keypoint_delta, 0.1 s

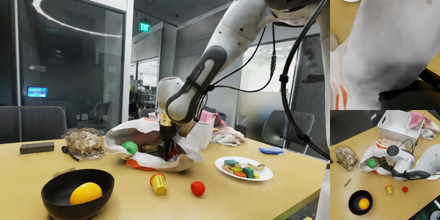R 35 305 734, 6 97 22, -43 23 -88, 64. Camera 338, 1 13 99, 100 -7 0

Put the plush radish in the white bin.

R500501497484508466517491535
